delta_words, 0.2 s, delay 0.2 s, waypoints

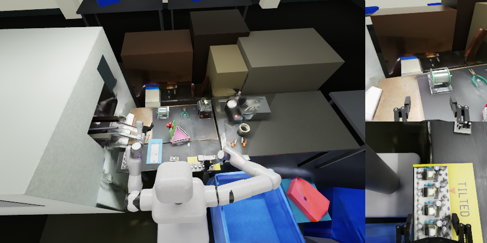R 138 1302 394, -56 83 -4, -6 0 100, 69. L -298 1080 663, 8 26 96, 100 1 -9, 70. Camera 1330, -1 85 53, 100 2 0

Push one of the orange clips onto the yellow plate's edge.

R right 1 up 38 near 1 tipaway 0 close 2
